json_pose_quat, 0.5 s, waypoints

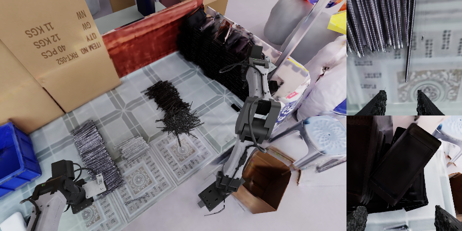R 257 -695 176, -7 -65 -76, -100 7 3, 66. L 280 207 65, 3 -2 -100, -100 8 -3, 31. Camera 9 -16 861, 42 -30 -86, -57 -82 0
{"right": {"position": [0.257, -0.695, 0.176], "rotation": [0.265, 0.643, -0.683, 0.224], "gripper": 0.066}, "left": {"position": [0.280, 0.207, 0.065], "rotation": [0.004, -0.677, 0.736, -0.016], "gripper": 0.031}}

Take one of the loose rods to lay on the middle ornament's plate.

{"right": {"position": [0.255, -0.708, 0.196], "rotation": [0.284, 0.619, -0.688, 0.252], "gripper": 0.067}, "left": {"position": [0.272, 0.206, 0.050], "rotation": [-0.002, -0.662, 0.749, 0.006]}}
